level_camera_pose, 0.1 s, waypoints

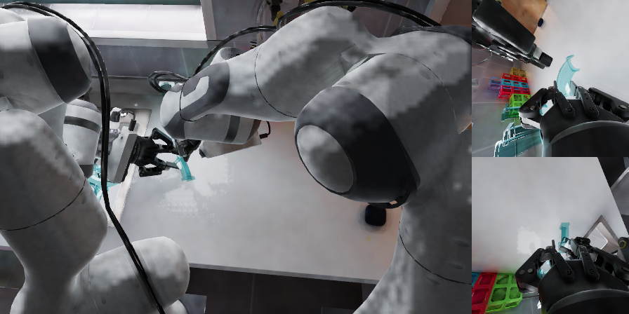R -157 814 524, -38 92 -3, -82 -35 -46, 43. L -209 863 543, 84 55 5, -44 72 -54, 37. Camera 1117, -5 84 53, 100 6 0
R461703381462592497418465454043 L448716386584555505456572446037

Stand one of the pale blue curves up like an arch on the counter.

R461703381462592497419465454043 L449714389584554505459570442000
